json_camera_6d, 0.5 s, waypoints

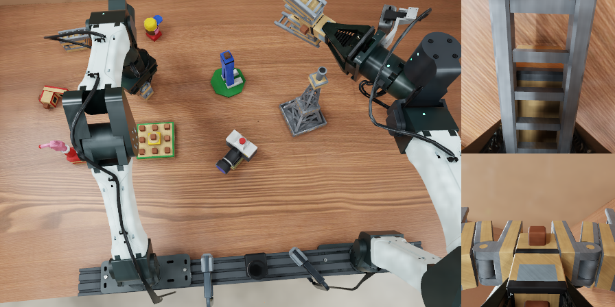R 179 -218 651, -73 -63 27, 27 10 96, 31. L -232 -176 942, 2 31 95, 60 -76 24, 31. Camera 883, -1 -31 -95
{"right": {"position": [0.179, -0.218, 0.651], "rotation": [0.630, -0.770, -0.095, 0.268, 0.102, 0.958], "gripper": 0.031}, "left": {"position": [-0.232, -0.176, 0.942], "rotation": [-0.799, -0.567, 0.201, 0.601, -0.763, 0.237], "gripper": 0.031}}

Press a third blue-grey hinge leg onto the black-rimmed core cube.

{"right": {"position": [0.167, -0.202, 0.643], "rotation": [0.591, -0.790, -0.166, 0.338, 0.055, 0.940], "gripper": 0.015}, "left": {"position": [-0.230, -0.176, 0.940], "rotation": [-0.794, -0.576, 0.195, 0.608, -0.758, 0.235], "gripper": 0.016}}
